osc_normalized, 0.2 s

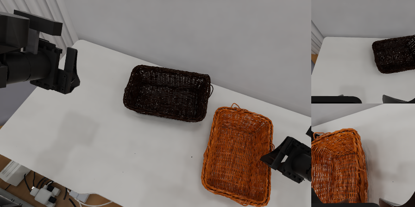R 430 -286 84, 53 41 -74, 6 -89 -45, 56. L 339 308 326, 73 1 -68, 0 -100 -1, 73. Camera 91 -44 802, 48 20 -85, 38 -93 0

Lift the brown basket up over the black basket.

[0.031, 0.027, -0.052, 0.000, 0.000, 0.000, -0.51, 0.000, 0.000, 0.000, 0.000, 0.000, 0.000, -0.96]
